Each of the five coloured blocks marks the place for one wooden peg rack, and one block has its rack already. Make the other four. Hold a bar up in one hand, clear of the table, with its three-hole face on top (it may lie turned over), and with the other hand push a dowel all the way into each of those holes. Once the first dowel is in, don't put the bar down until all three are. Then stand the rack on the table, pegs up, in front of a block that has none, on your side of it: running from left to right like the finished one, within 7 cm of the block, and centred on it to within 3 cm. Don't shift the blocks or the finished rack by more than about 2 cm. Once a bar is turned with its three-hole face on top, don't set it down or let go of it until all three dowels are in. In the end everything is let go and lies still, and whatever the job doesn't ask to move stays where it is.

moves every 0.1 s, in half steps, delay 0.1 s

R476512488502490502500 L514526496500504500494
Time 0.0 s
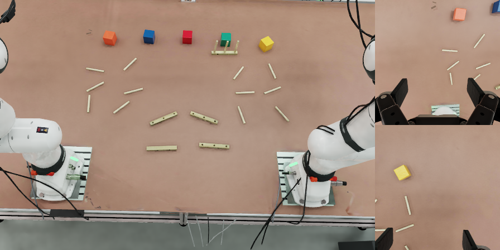C566 R637688472504600504600496501088e632627350 L372684464498600496599501489087e371625347

R454526476504482504500 L530552492500508500494
R432538463506474508500 L544574490502512500494
R436532459506478508500 L540566490502512500500
R434530449508476510491 L542566486502514500494
R433528443510474510491 L542564482504514498495
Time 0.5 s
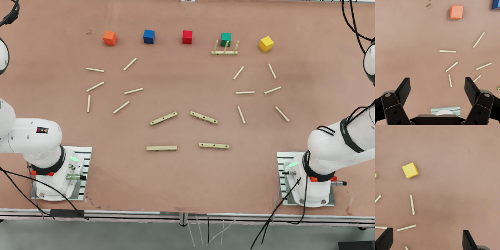C566 R630693470502600505599498512087e632626347 L378694464498600495599501485081e371625347

R425530439512470512492 L546570480504516498495
R439526445510476510500 L538556480504514498500
R437528443508476510500 L540556476504514498494
R433530445508474510500 L542558476504516498494
R425534443510472510500 L546566476504516498494
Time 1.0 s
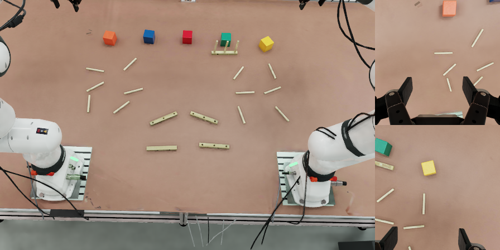C566 R618699463496600509596501528079e631624338 L385708463498600495598501478073e372625347

R438528451508478508500 L540552478504514498500
R436528449508476510492 L540556478504514498494
R435528447510474510492 L542558480504516498494
R429530445510472512492 L546568482504516498494
R442524451510478510500 L540556484504514498500
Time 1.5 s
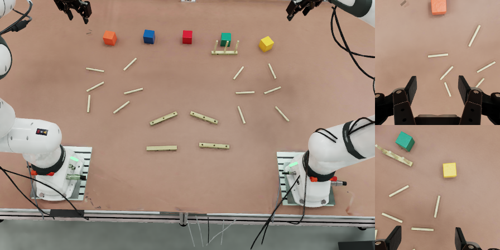C566 R607706457490599511590504543071e631624332 L392720460497600496596501470064e373625347

R438526449508476510495 L542560486504514498494
R436526449510474510495 L542566488504516496494
R429530445510472510500 L548576490502516496495
R440524453508478510500 L540562492502514498500
R440524449508478510500 L544566492502514498494
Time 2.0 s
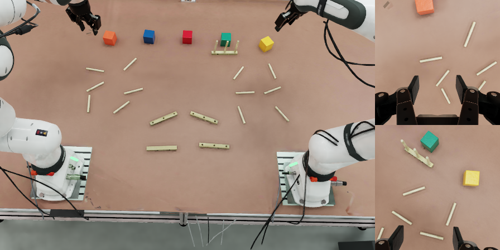C566 R595713451484598513582506557066e632623328 L400732458498600498593501463058e375626348

R436524449510474510500 L546568494502514498494
R431528447510472510500 L550576492502516498494
R442522453510478510500 L540562492502514498500
R440522451508476510491 L540566494502514498494
R438524451510474510491 L540568494502516498494
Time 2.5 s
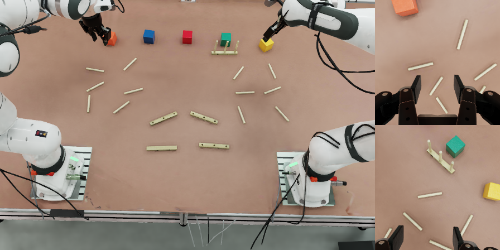C566 R583719444478597514572507569065e632623325 L408745456499600498590500457052e377627353

R433526447510472510492 L544574494502518500495
R444520453508478510500 L538562494502514500500
R442522451508478510500 L538566494502516500495
R440522451510476510500 L538570496504516502495
R432526449510472512500 L542576494504518502495
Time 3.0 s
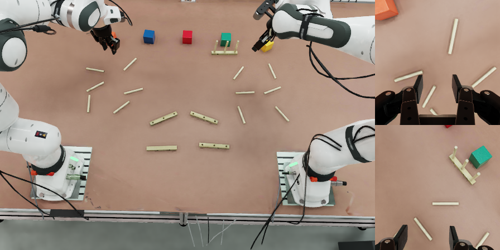C566 R572725438471595513559507580057e632623324 L415758454500600497587499451045e379630359

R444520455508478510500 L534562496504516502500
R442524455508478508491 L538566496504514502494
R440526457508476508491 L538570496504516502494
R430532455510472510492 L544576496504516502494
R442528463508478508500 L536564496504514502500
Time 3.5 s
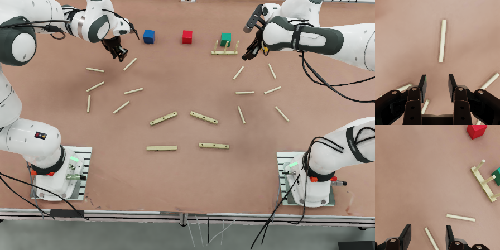C566 R561731430465593512545505589048e632623325 L422771452500600498582499443036e381633366

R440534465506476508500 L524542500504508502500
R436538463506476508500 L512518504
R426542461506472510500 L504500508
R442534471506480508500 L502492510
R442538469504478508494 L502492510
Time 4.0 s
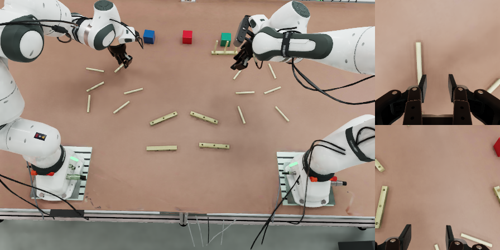C566 R549737423459591510530503595048e630623328 L426778450500600498580498439036e384636371

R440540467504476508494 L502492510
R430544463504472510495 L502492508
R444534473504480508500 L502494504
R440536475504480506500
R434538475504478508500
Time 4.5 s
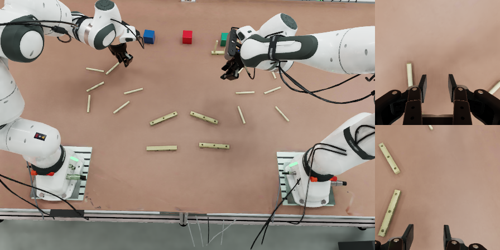C566 R539745416454589505515503599042e626624333 L427778452499600500579500439036e384636371

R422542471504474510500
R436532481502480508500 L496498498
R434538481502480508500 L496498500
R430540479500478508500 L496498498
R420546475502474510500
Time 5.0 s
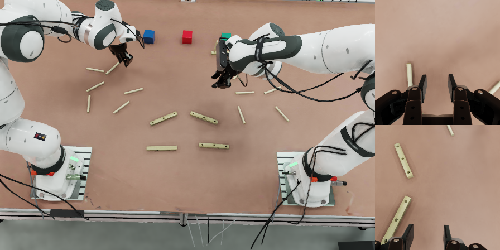C566 R530752410450587498500502600042e619625339 L427778452499600500580500439036e384636371

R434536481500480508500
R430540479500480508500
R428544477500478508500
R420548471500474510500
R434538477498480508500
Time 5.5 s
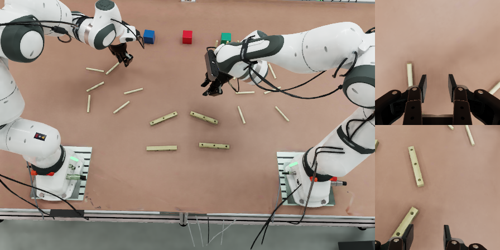C566 R519760404448585491485501599042e611628346 L427777452499600500580500440036e384636371

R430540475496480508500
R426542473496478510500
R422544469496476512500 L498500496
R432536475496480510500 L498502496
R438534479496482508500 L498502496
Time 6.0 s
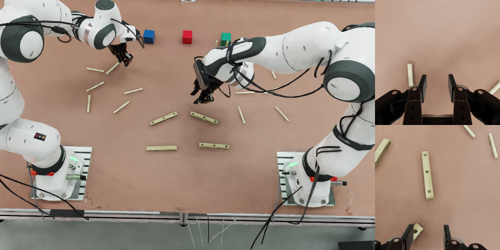C566 R509769399447583483471501596042e603633352 L426777452499600500580501440036e384636371

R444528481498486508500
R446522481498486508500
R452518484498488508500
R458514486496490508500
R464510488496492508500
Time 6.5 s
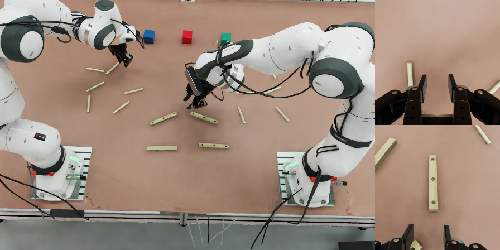C566 R502775395447582478462500592042e597638357 L426777452499600500580501439036e384636371

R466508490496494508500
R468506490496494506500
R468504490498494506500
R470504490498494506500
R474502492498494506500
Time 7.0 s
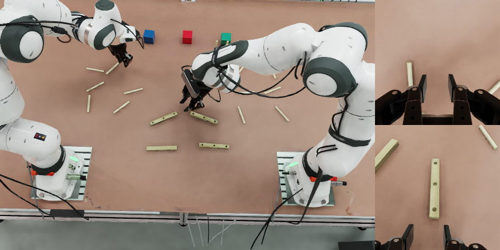C566 R499778394447581476458500591042e594640359 L426777452499600500580501439036e384636371

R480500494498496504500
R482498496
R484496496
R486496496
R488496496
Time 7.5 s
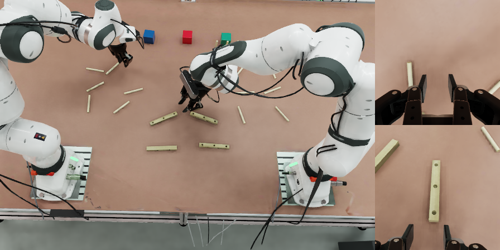C566 R497778393447581475457500590042e593641359 L426777452499600500580501439036e384636371

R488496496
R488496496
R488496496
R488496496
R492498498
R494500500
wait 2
